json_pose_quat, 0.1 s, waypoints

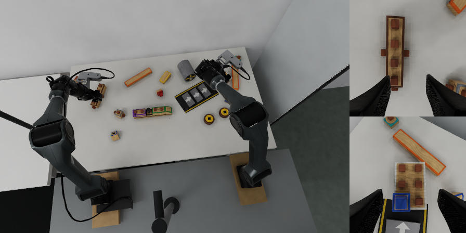R 467 -259 103, 27 -43 -86, -84 -54 0, 81. L 419 356 77, 22 -15 -96, -26 -96 9, 54. Camera -46 -5 908, 37 -2 -93, -9 -100 -2
{"right": {"position": [0.467, -0.259, 0.103], "rotation": [0.129, 0.845, -0.464, 0.231], "gripper": 0.081}, "left": {"position": [0.419, 0.356, 0.077], "rotation": [0.061, 0.983, -0.123, 0.120], "gripper": 0.054}}

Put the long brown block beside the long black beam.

{"right": {"position": [0.467, -0.259, 0.104], "rotation": [0.125, 0.845, -0.465, 0.232]}, "left": {"position": [0.425, 0.375, 0.078], "rotation": [0.019, 0.979, -0.152, 0.133], "gripper": 0.052}}
